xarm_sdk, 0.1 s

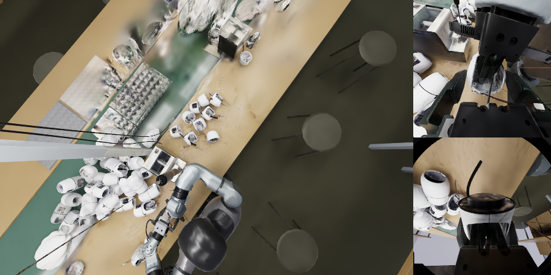R 152 122 139, 4 43 -90, -100 -1 -5, 0. L 151 120 157, 8 -83 -54, -98 -17 12, 67. Camera 202 -209 997, 5 -7 -100, -79 -61 0
right.set_servo_cartesian([152.0, 121.9, 139.5, -177.0, 25.2, -87.9])
right.set_gripper_position(0)
left.set_servo_cartesian([150.6, 120.0, 157.2, 167.8, -56.1, -70.1])
left.set_gripper_position(699)

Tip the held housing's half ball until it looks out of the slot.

right.set_servo_cartesian([150.4, 129.1, 143.5, -175.8, 33.1, -85.8])
left.set_servo_cartesian([150.8, 118.0, 158.9, 168.2, -57.1, -71.2])
left.set_gripper_position(274)
